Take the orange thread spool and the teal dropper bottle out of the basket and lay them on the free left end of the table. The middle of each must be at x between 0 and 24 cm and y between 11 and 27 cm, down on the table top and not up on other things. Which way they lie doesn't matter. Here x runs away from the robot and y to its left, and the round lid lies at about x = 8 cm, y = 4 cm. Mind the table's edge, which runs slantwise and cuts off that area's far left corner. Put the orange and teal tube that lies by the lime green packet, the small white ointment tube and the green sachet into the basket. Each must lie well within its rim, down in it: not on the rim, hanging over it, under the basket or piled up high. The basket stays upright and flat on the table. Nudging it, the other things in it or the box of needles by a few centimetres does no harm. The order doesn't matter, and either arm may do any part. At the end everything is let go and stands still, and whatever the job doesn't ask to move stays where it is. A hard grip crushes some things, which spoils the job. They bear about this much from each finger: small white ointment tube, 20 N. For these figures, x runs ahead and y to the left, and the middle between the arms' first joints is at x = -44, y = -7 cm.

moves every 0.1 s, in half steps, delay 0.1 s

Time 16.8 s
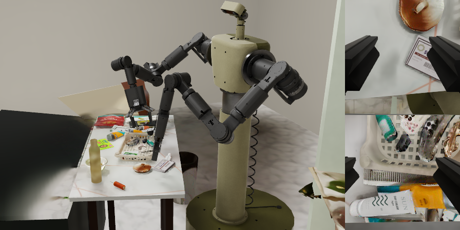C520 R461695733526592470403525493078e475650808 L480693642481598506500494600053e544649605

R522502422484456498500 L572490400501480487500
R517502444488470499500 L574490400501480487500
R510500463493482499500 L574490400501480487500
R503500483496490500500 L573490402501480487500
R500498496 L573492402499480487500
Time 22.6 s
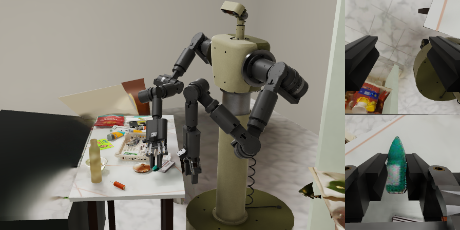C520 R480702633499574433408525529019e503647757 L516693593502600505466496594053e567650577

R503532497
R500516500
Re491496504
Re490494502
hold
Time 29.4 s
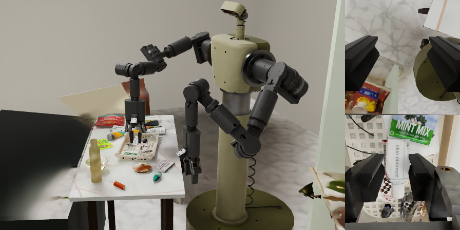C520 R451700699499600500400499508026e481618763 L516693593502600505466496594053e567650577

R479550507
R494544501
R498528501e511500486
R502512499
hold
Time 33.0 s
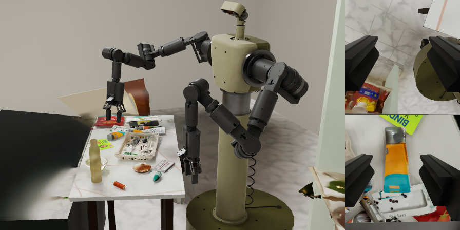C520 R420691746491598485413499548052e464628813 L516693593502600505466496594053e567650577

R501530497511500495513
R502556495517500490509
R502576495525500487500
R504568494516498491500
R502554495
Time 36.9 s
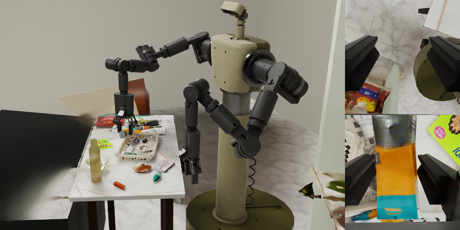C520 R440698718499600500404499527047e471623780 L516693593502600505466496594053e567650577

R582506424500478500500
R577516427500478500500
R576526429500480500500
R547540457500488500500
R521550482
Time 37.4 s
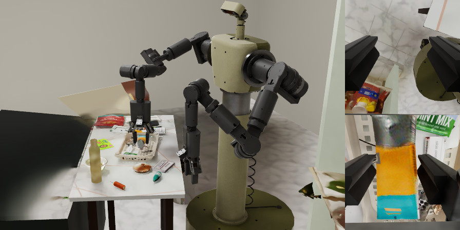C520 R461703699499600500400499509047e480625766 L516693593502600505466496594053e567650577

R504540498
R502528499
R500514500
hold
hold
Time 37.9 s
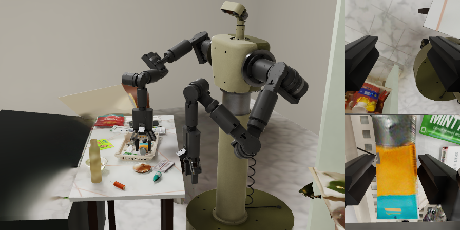C520 R462711698500600500400500508047e482628765 L516693593502600505466496594053e567650577

hold
hold
R500500500500498500514
R500498500500498500512
R500482500500500500509
R498466501
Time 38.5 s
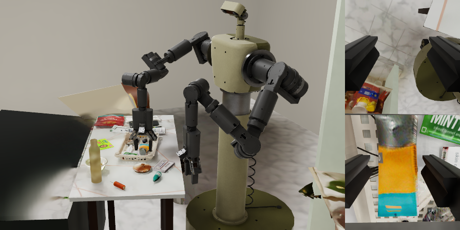C520 R462710698499600500400499507057e482628766 L516693593502600505466496594053e567650577

R496434506492502501500
R493406514481504502500
R485402526467508504500
R480408535455514507500
R483438536465510505500
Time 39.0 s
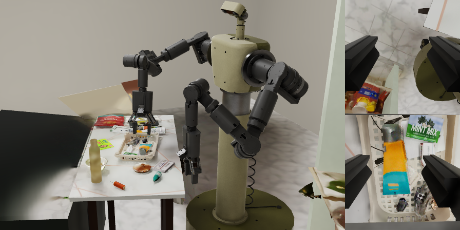C520 R460688701496598480401498513057e473629779 L516693593502600505466496594053e567650577

R491462524477506503500
R496482511489504500500
hold
hold
hold
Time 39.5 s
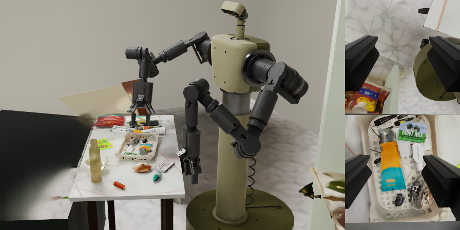C520 R458681705493594467402499518057e469635794 L516693593502600505466496594053e567650577

hold
hold
hold
hold
hold
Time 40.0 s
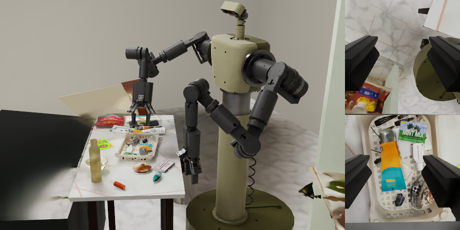C520 R459681705493594467402499518057e469635794 L516693593502600505466496594053e567650577

hold
hold
hold
hold
hold
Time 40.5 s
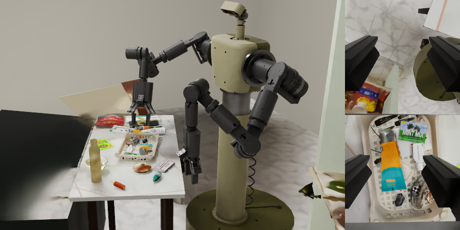C520 R459681705493594467402499518057e469635794 L516693593502600505466496594053e567650577

done
